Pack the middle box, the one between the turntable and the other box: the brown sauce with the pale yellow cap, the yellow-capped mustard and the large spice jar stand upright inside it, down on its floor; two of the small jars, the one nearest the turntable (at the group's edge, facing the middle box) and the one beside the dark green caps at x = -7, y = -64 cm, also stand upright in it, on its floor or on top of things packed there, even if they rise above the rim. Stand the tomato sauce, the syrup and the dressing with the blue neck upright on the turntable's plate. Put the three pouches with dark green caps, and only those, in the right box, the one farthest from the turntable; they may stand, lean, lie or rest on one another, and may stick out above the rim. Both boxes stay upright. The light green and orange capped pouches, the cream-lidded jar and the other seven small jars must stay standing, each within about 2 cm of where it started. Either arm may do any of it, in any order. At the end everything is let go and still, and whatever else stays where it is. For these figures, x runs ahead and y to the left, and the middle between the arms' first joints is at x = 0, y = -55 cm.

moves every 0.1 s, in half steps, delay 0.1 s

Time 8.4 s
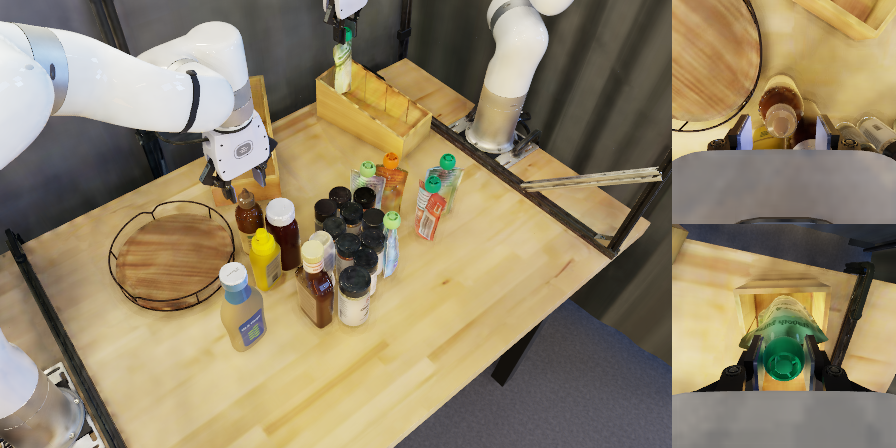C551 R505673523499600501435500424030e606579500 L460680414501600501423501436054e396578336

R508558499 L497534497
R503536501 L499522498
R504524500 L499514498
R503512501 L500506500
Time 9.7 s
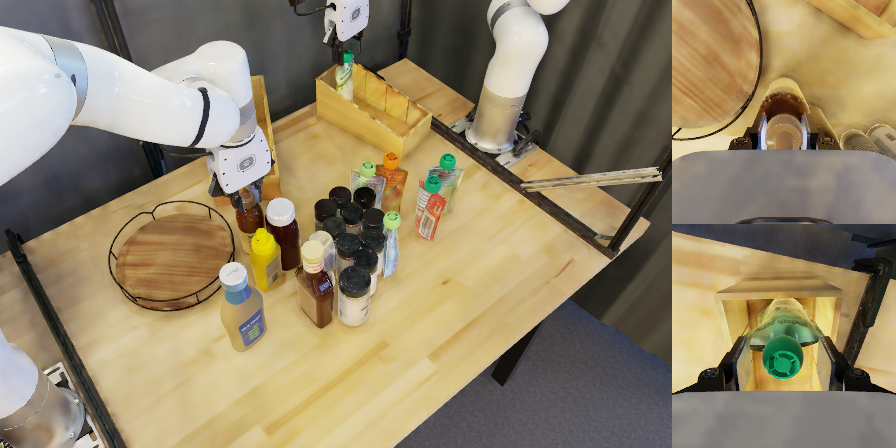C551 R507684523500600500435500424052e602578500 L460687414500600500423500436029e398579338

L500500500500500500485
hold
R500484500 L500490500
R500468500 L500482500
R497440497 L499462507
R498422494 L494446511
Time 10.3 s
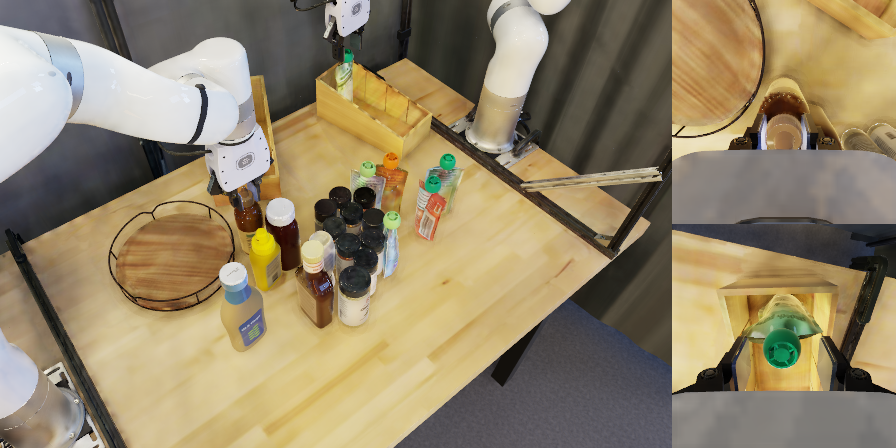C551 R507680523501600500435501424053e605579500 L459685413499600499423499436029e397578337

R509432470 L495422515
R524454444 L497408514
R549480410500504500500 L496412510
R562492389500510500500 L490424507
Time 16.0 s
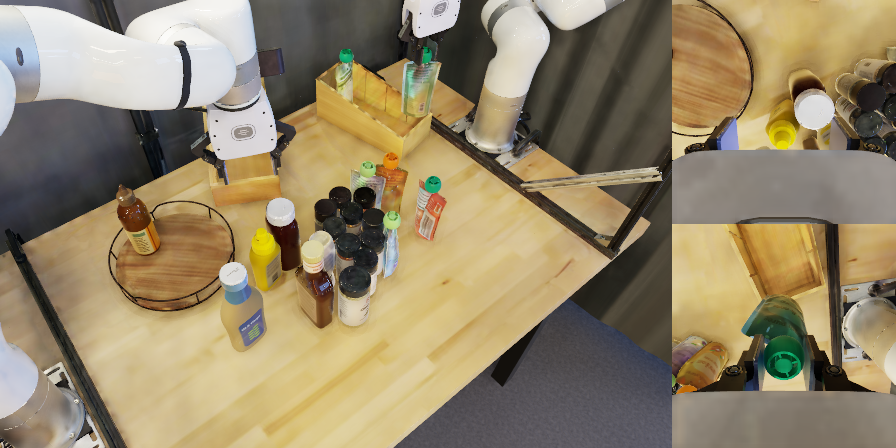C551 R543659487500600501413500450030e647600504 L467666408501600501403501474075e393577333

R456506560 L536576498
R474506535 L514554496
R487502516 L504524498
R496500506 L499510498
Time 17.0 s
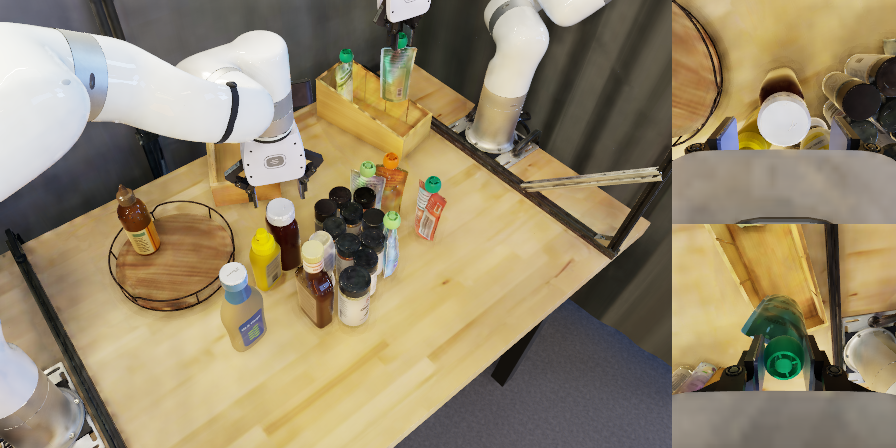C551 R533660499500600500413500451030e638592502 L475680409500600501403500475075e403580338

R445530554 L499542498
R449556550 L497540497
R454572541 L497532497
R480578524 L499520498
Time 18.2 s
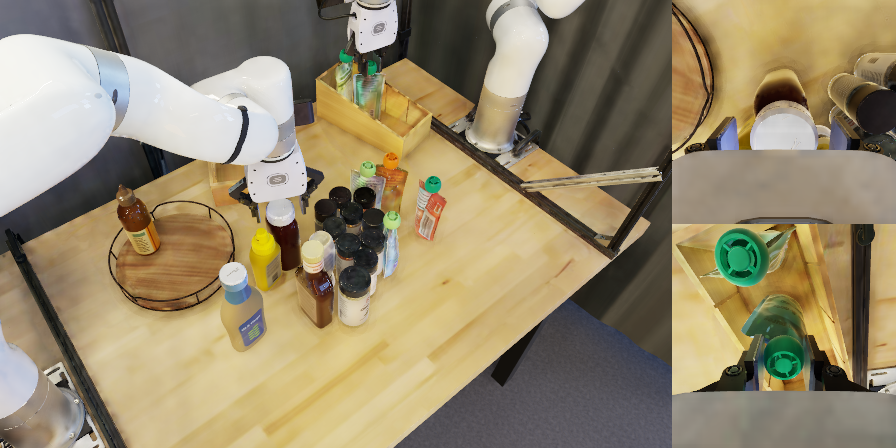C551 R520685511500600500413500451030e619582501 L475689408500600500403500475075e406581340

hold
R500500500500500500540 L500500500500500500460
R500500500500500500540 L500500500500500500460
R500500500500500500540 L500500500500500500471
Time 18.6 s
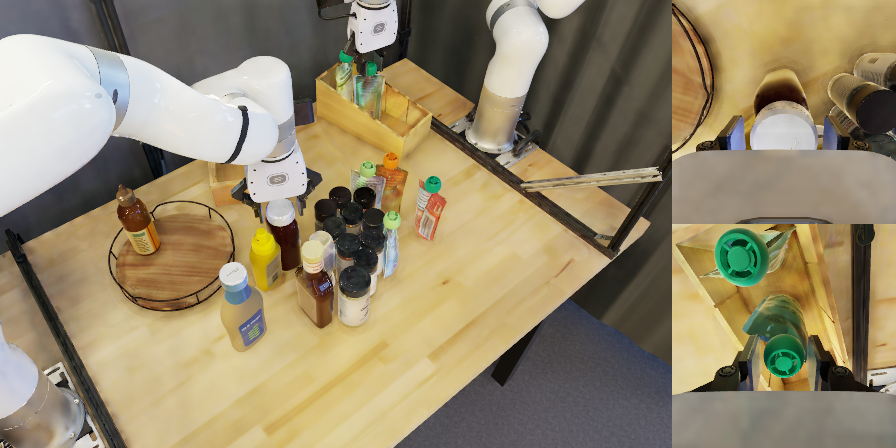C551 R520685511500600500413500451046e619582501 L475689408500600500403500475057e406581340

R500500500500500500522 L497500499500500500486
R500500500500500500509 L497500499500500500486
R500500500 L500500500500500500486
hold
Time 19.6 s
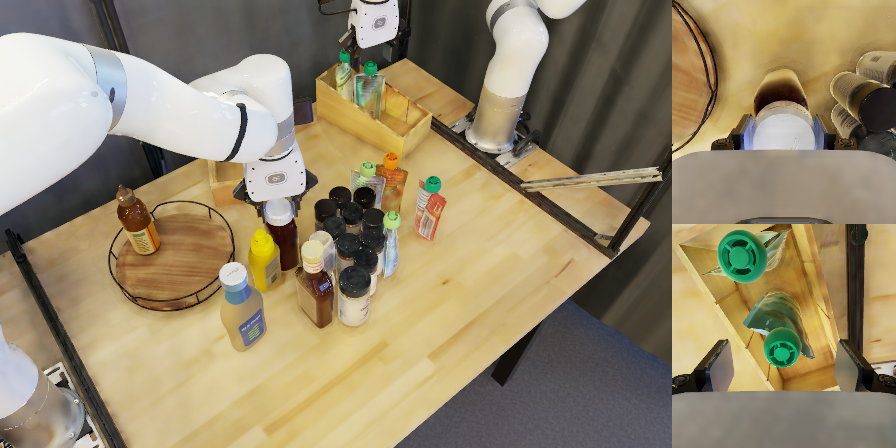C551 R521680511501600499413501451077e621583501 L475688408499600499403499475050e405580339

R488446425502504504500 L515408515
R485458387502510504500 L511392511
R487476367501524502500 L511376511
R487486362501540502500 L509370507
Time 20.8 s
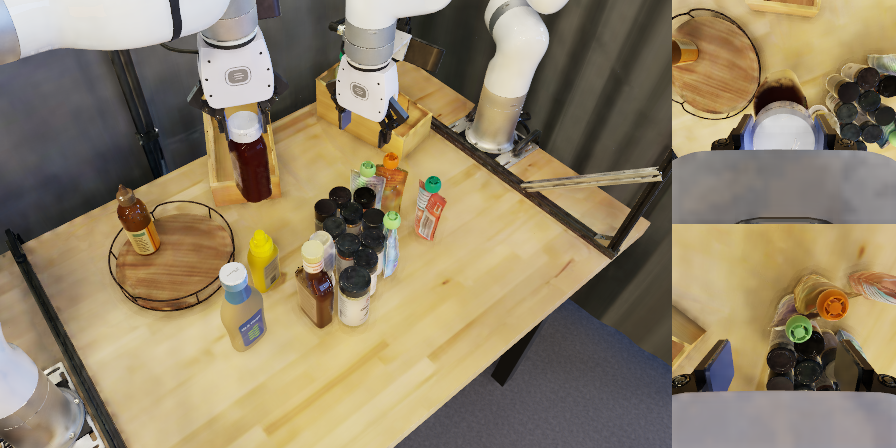C551 R513670435499600500422499562077e600578490 L462641411499600500405499468050e391577333

R492504352499540498500 L387534504500474500490
R493508351499528498500 L399550502500478500490
R495516350497512497500 L417576498499486498490
R492522352 L432592498
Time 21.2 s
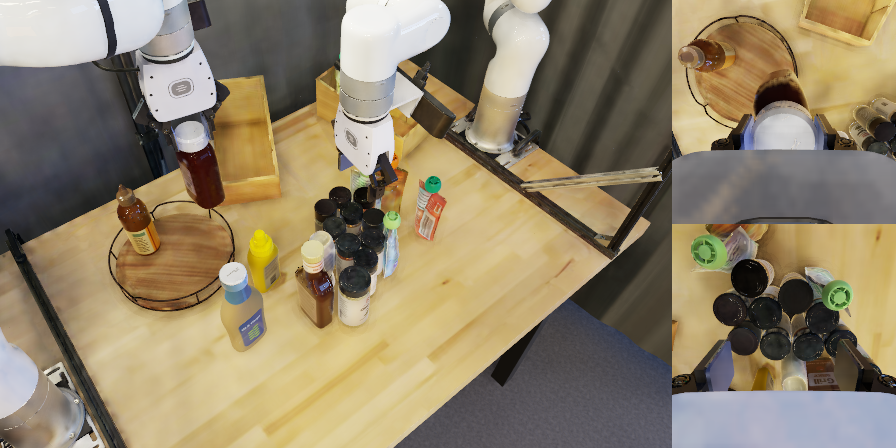C551 R511671405499600501444498583077e578581484 L441650413499600501412500452050e380576326

R491536367 L454596493
R491546380 L472590495
R492544425 L485564495
R493536457 L490540496
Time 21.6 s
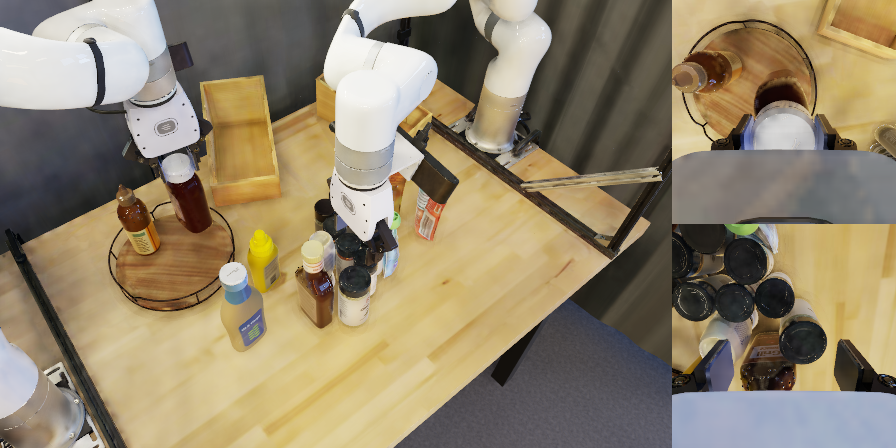C551 R510678380500600500443500582077e559590473 L433668412500600500413500451050e377577324

R494516485 L498516501
R500506496 L500504500
hold
hold
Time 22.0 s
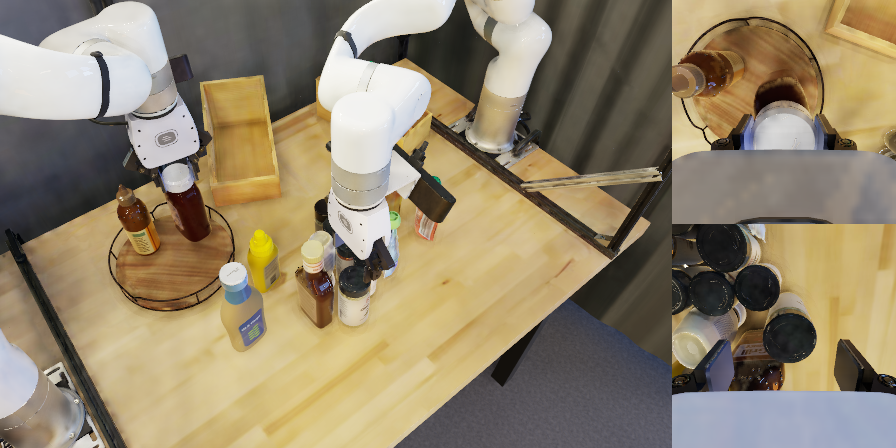C551 R509681376500600500443500582077e556594470 L432671412500600500413500451050e377577325

R500510494 L501506502
R499520487 L501516502
R500542489 L498532501
R498558494 L497542499
R501558502 L497540497
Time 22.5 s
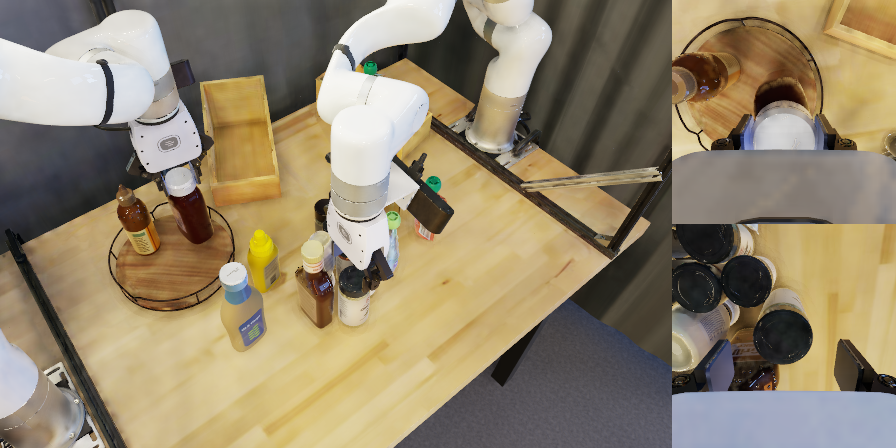C551 R509687374500600499443501582077e554595468 L432676413500600501413500451050e378577326

R503548503 L498534496
R503530501 L500522500
R503520501 L499514498
R501510502 L500506500
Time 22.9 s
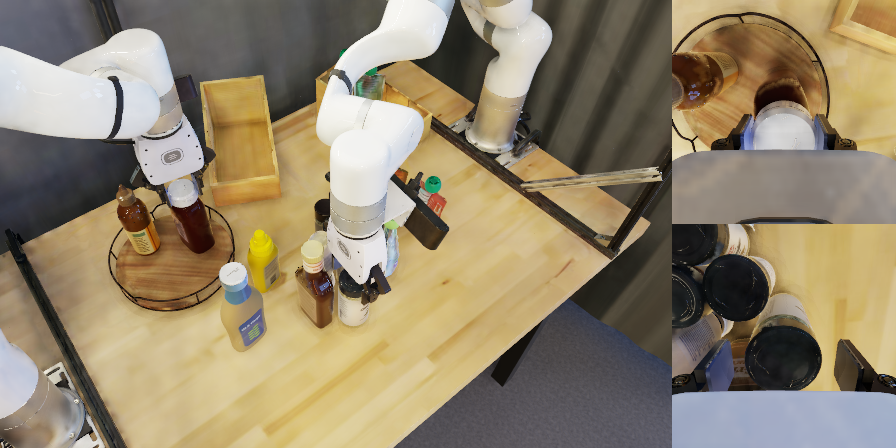C551 R509695374500600499443500582077e552597466 L432682412500600500413500451050e380576327

R501504502
hold
hold
hold
R500500500501502502461 L503498501500500500515
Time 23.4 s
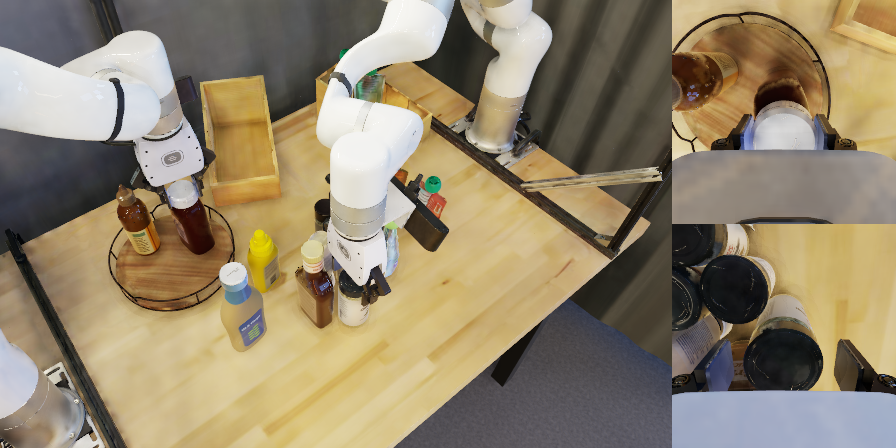C551 R509696374500600500443500582077e552598466 L432682412500600500413500451050e381576328

R500500500501502502461 L500498500500500500515
R502500499500500500471 L500498500500500500513
R500500500500500500485
R500500500500500500485
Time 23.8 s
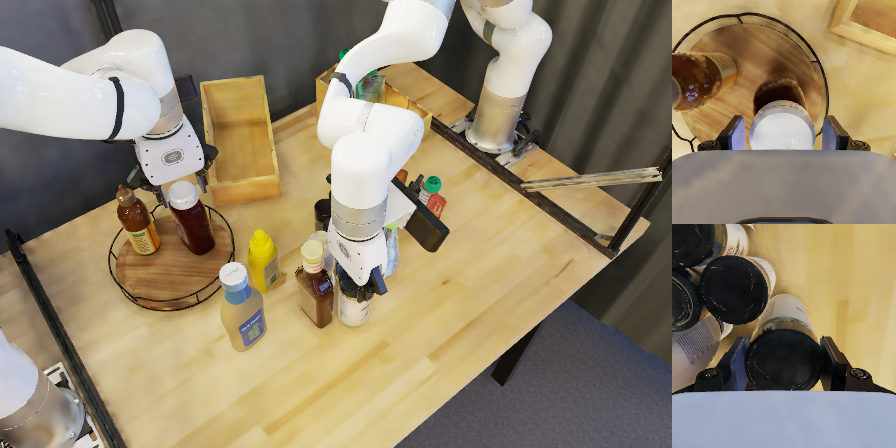C551 R509696374500600500443500582054e552598466 L432682413500600500413500451064e380576328

R500500500500500500485
hold
R500486500 L500492500
R501474497 L500480500
R503440488 L503452503
R510414483 L503430503
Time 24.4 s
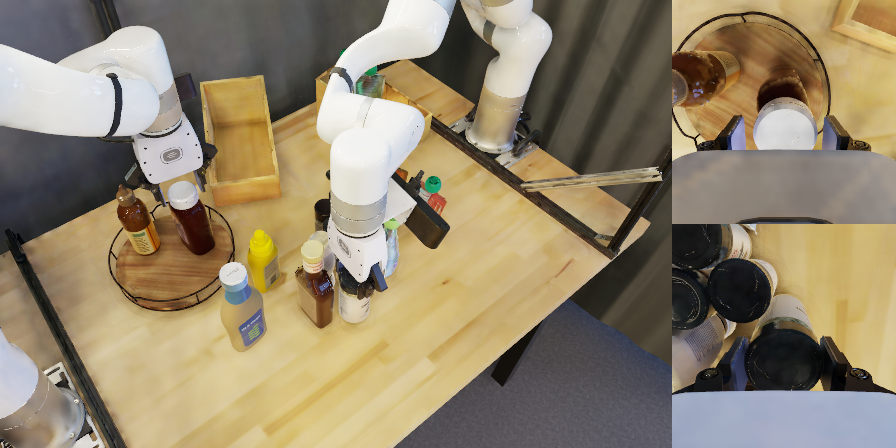C551 R510693375501600501444499583054e554597466 L432679412499600499413499451064e379576327

R506378482 L512422493
R498360490 L520424481
R492348491 L535438455
R494350492 L546452439
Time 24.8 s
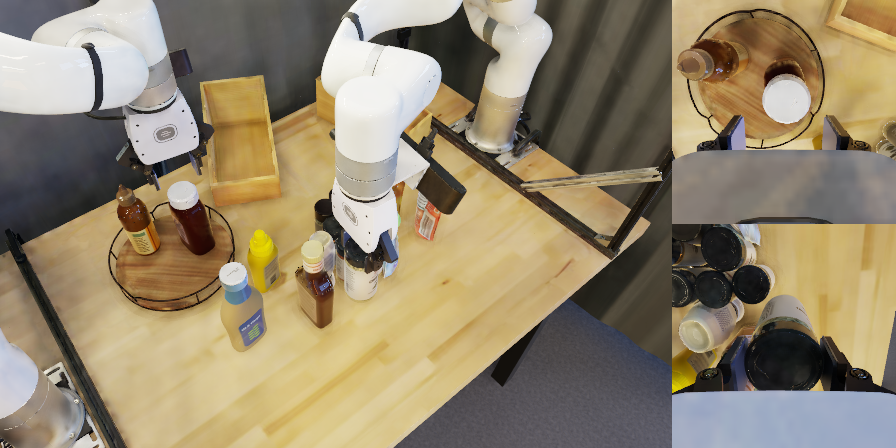C551 R511669373501600502443499582054e558593467 L434665408499600499414499450064e375577323

R488374512 L553472419
R480398530 L558486410
R470438567498496501490 L559496403
R466466590498490501490 L557500404
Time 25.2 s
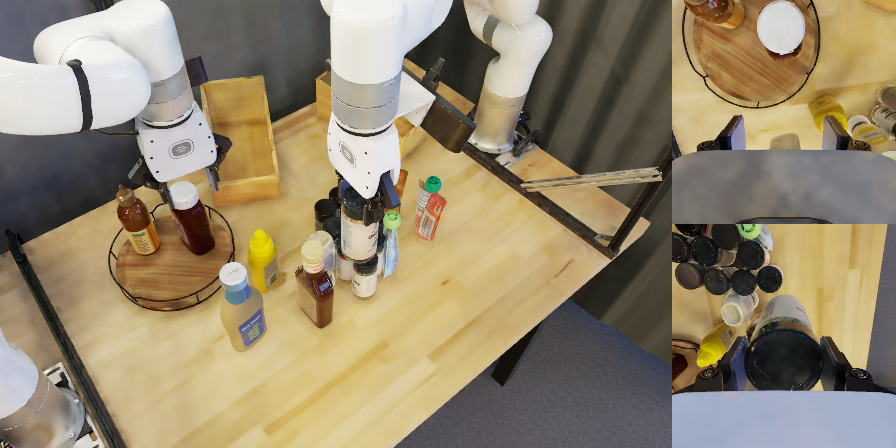C551 R509646378501600500442500581054e562591469 L445660392500600500414500449064e370578318

R458488617501476502490 L555506405
R456496627501458502490 L556510407
R448498635503444501490 L548516419
R447498631501434502490 L539518433
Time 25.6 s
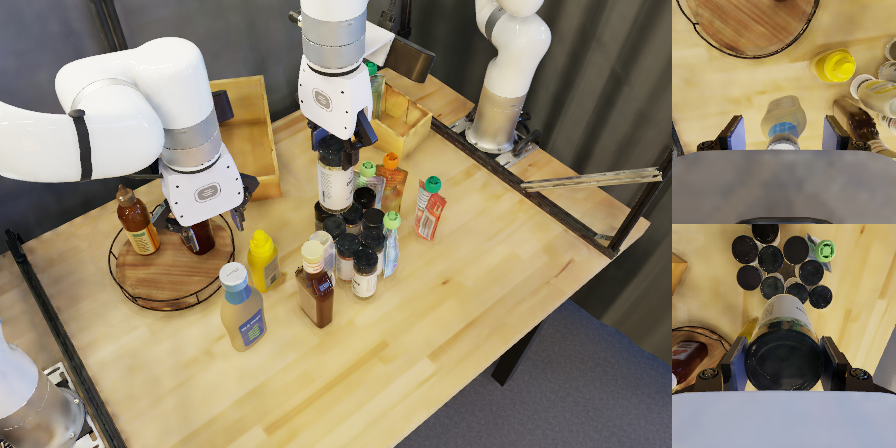C551 R499644402501600500422501563054e569584481 L457661372500600500414500450064e367579316

R441498627501426502490 L525518457
R436498627501420502490 L513518475
R431498620500416500490 L504512490
R428496622500416500490 L500504496
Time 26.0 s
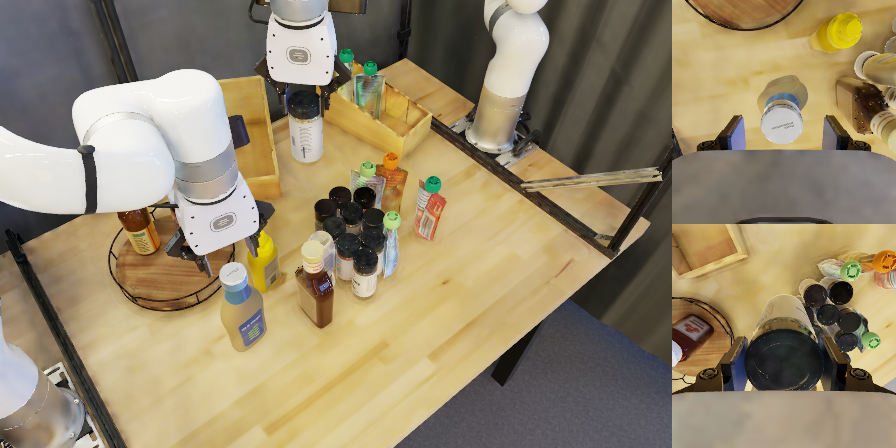C551 R486644429500600500400500505054e573581488 L461665365500600500413500450064e368579316

R421498616500418500490
R416500616500422500490
R413508608500430500490
R409514608498438501490
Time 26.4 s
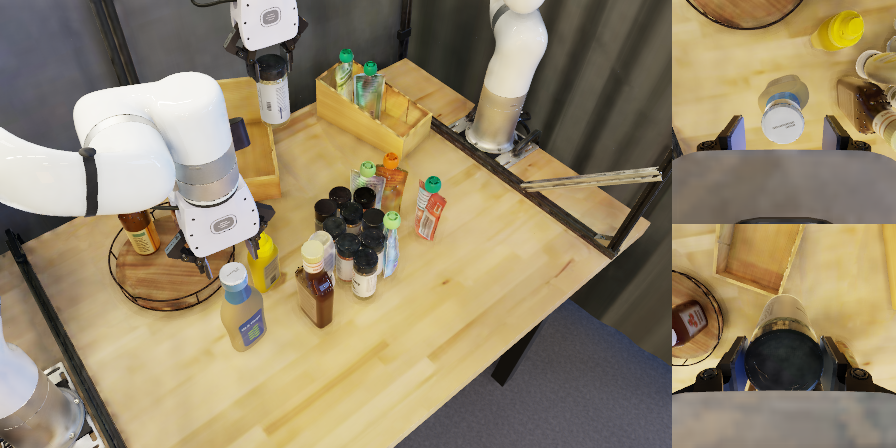C551 R470644453500600500417500444054e567583492 L461665364500600500413500451064e368579316

R409534599498454501490
R409548597500468500490
R422568578499480498490
R430578566
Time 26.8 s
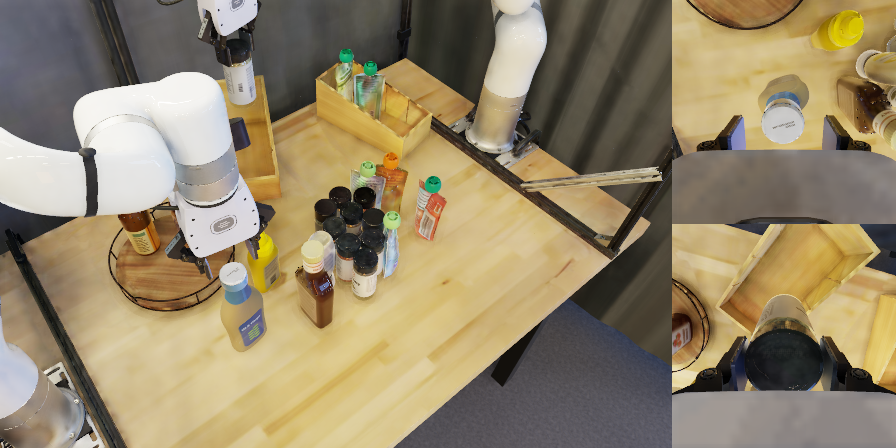C551 R451651474500600500441500420054e555588496 L461665364500600500413500451064e368579316

R459564541
R477546523
R490518507
R497506503
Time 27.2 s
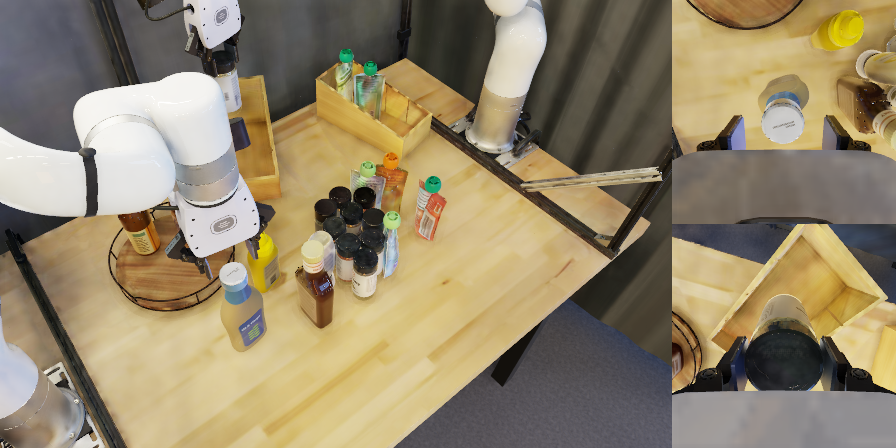C551 R443663481500600500441500419054e548593498 L461665364500600500413500451064e368579316

hold
hold
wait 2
R495514504 L501508497
R489530509500498500490 L502516495
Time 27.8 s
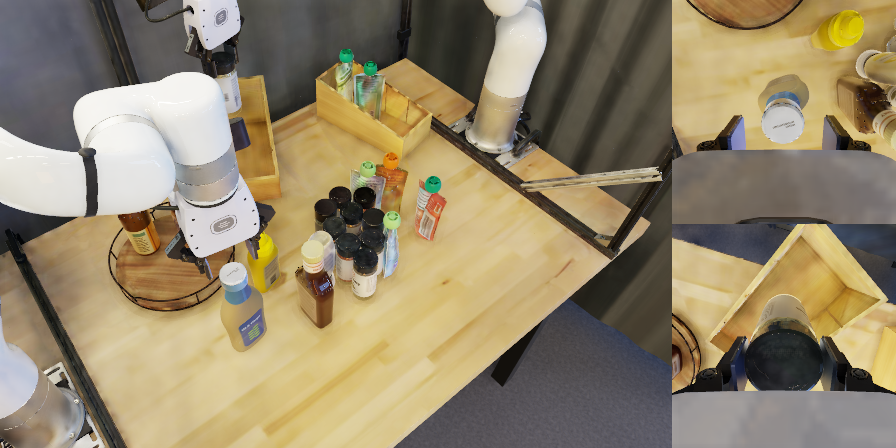C551 R443663482500600500441499419054e547594498 L462665364500600500413500451064e368579316

R487566514 L500532496
R484594518 L499544498
R494604516 L497544497
R499596509 L497536497
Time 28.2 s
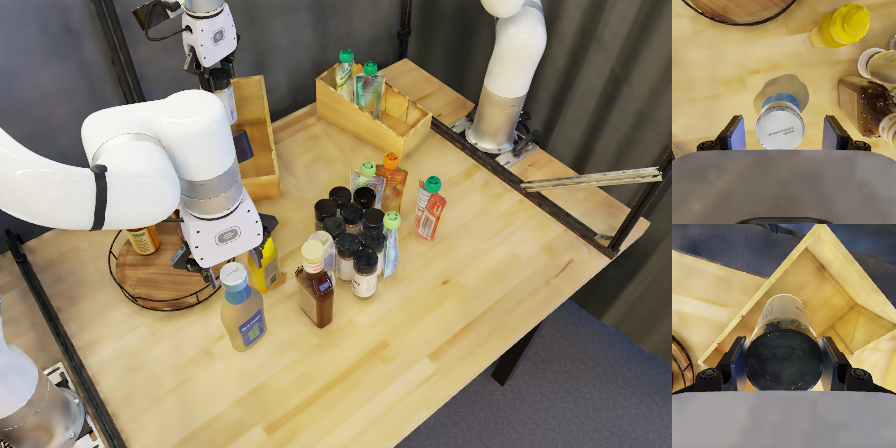C551 R439677484499600499442499419054e544597499 L462671364501600500413501451064e369578317

R503576503 L497524499
R504562500 L497516499
R504540498 L498508501
R504526498
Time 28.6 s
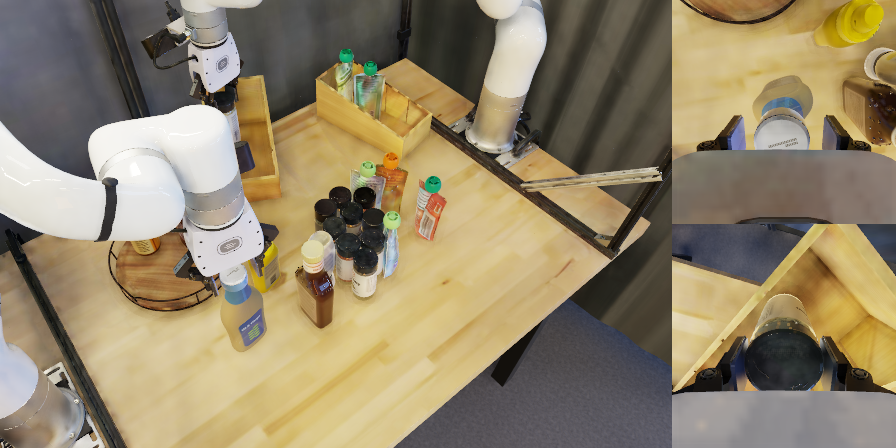C551 R439691485500600500442500419054e541599500 L462675364500600500413500451064e370578318

R502510499
R502504499
hold
hold
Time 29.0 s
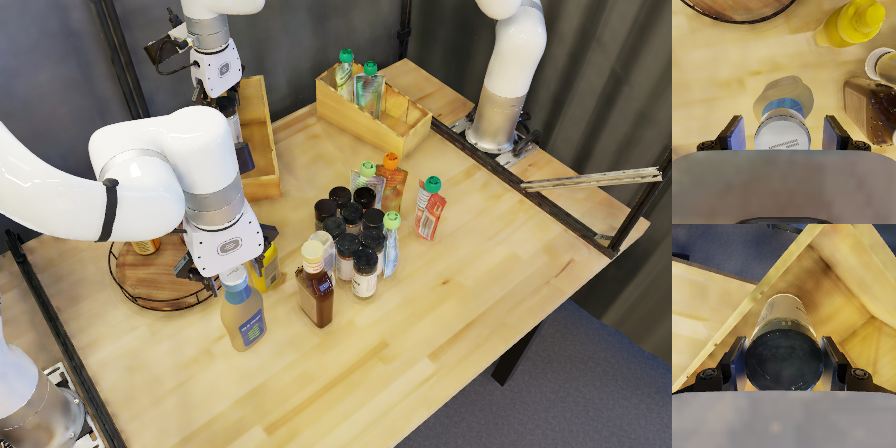C551 R439694485500600500442500419054e541600500 L462676363500600500413500451064e371578318

R499500498500500500521 L500500500500500500460
R499500498500500500521 L500500500500500500460
R500500500500500500517 L500500500500500500471
R500502500500500500505 L500500500500500500486
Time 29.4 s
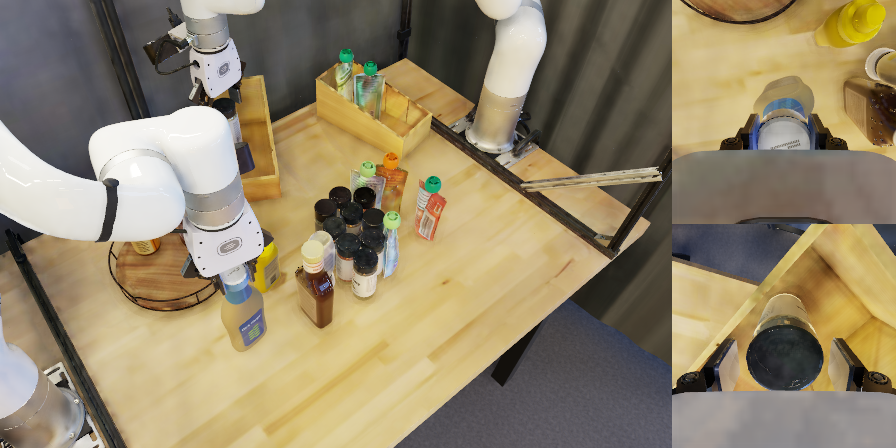C551 R439693485500600500442500419071e541600500 L462676364500600500413500451040e371578318

R500500500 L500500500500500500486
L500500500500500500486
hold
R500484500 L500492500
R500468500 L500484500
R498440496 L501462502
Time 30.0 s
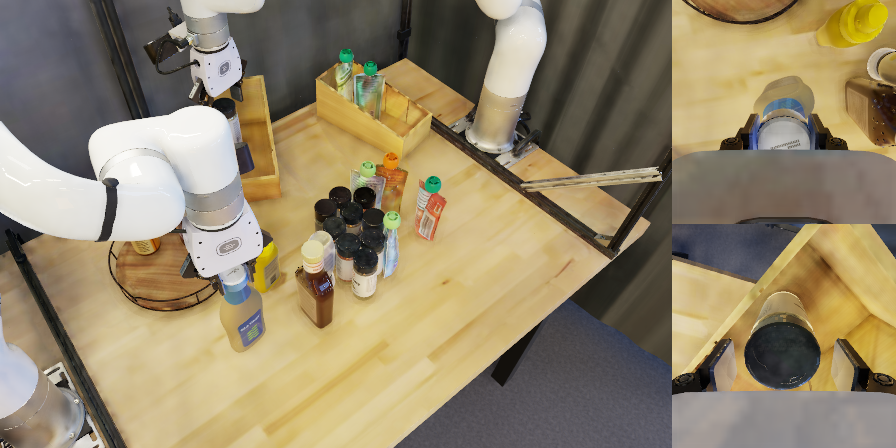C551 R440692485501600500442500419074e542599500 L461675363499600500413499451040e370578317

R501424493 L501444502
R516436467502498504500 L488426503
R537458443 L474418500
R567484411500484500500 L450422506
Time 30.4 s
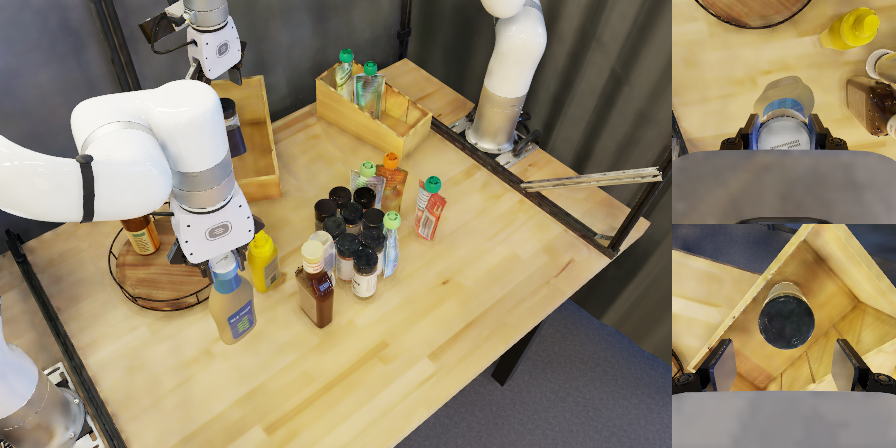C551 R442680481500600500442500419074e546595498 L458665363498600499413498451040e366580315

R580494397500474500500 L430432508
R591500386499466498500 L413448521
R590500388499460498500 L408460534
R587502392502460499500 L412476554
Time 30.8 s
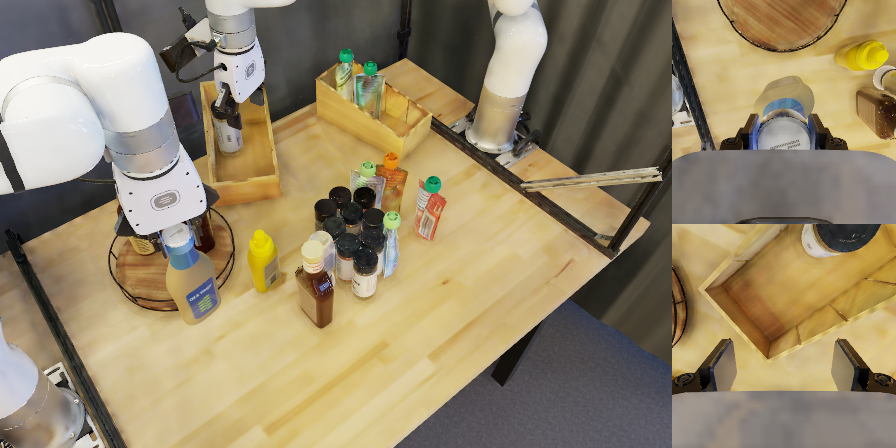C551 R458679460500600500459500409074e556588493 L442653366498600500412499452040e355585309

R588502389500460500500 L420484568
R588508389500470500500 L435496577
R587512392502480499500 L451500584
R581522399502486499500 L468518568
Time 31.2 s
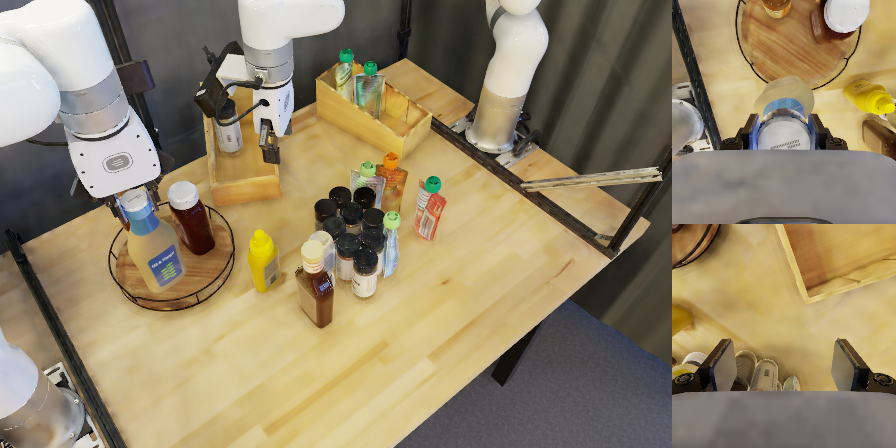C551 R476680437500600500482500402074e564584489 L427651380499600500412500452040e351587306

R572526409 L481532552
R551526441 L489532526
R530522463 L494528511
R512512486 L498514505
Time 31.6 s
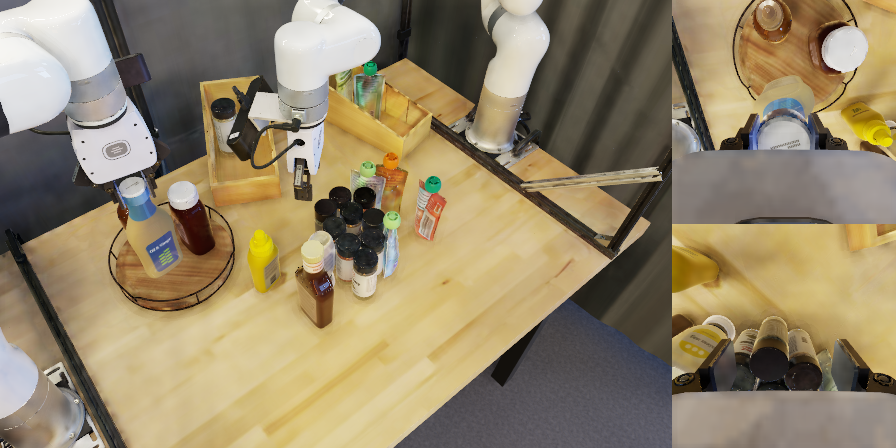C551 R488684421500600500486500401074e566584485 L423656389500600500413500451040e354585308

R507504495 L498504501
hold
hold
R506508493497500499481 L501506502
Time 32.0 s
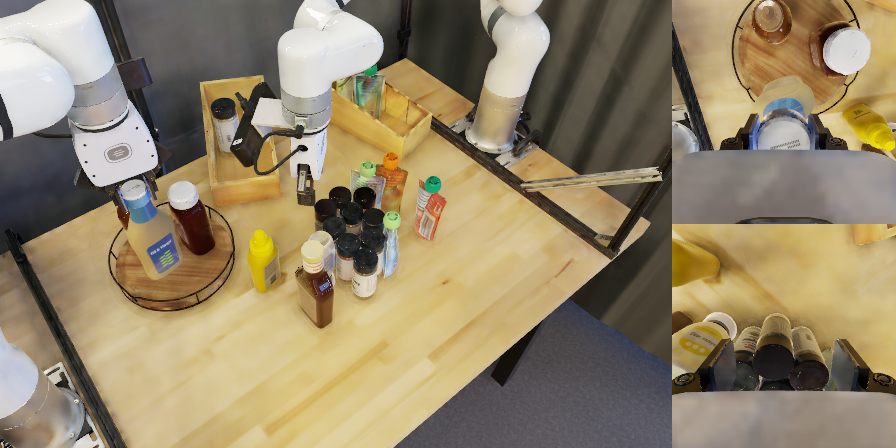C551 R489685420500600501486501401074e565584485 L423658389500600500413500451040e354585309

R509518485497500499481 L501516502
R512534486500500500486 L498532501
R511546489 L497542499
R510546498 L497540497
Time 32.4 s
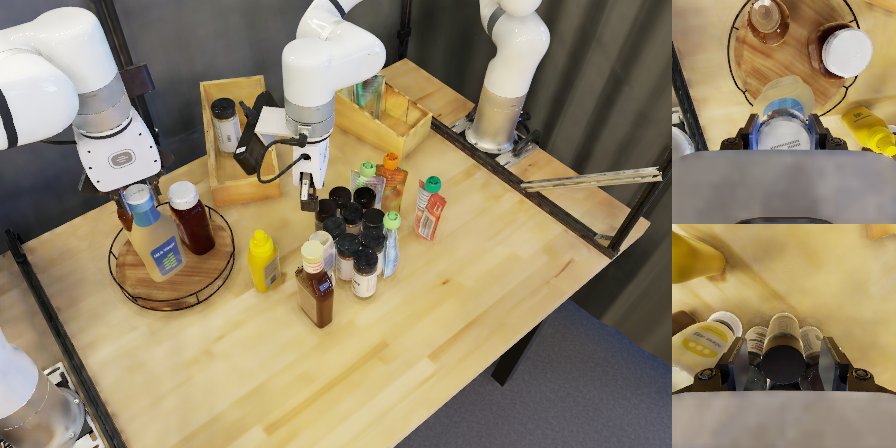C551 R490690417499600499486499401056e564585484 L423662390500600500413500451040e355584309

R508540503 L499532498
R512528502 L499522498
R515520500 L497514499
R510514498 L498506501
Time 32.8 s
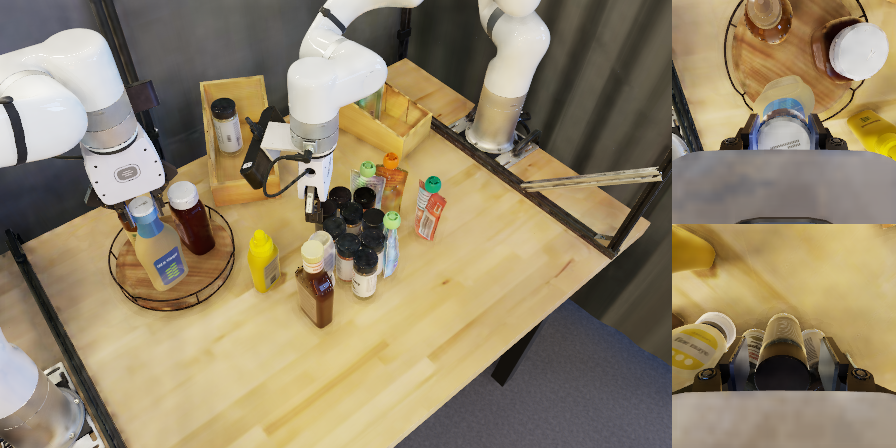C551 R492697417500600499486499401055e562586483 L423668390500600500413500451040e355584309

R506510500
R504506500
R503502501
hold
